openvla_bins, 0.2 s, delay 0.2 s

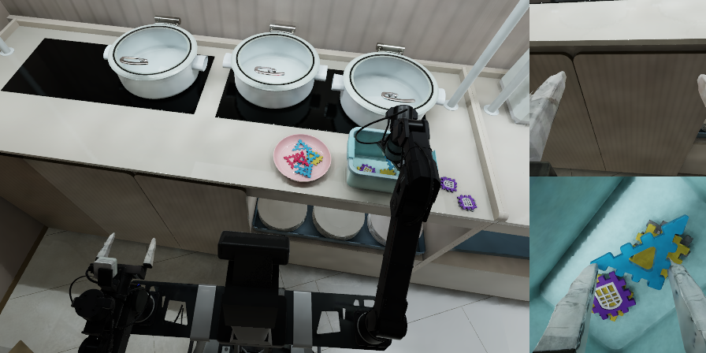R 407 -53 1003, 23 25 94, 50 80 -34, 53. L -345 166 810, 8 -82 57, 99 11 2, 99. Camera 894, 1 -52 -85

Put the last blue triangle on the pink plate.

100 128 105 137 112 111 119 128 128 128 128 128 128 255
